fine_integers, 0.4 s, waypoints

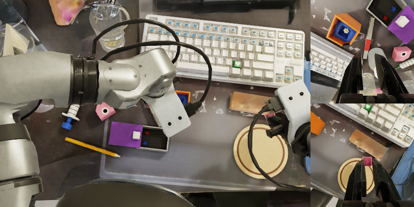R 252 -211 89, 42 26 -87, 52 -86 0, 13. L 264 26 91, 5 1 -100, -60 80 -2, 21. Camera 100 0 729, 23 3 -97, 14 -99 0
25221,-21101,8861,-28011,-7758,-7440,1263,26376,2606,9145,-9846,29330,-118,2073

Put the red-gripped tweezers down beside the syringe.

25199,-21101,8846,-27999,-7743,-7452,0,26387,3353,1523,-7995,29766,147,2190
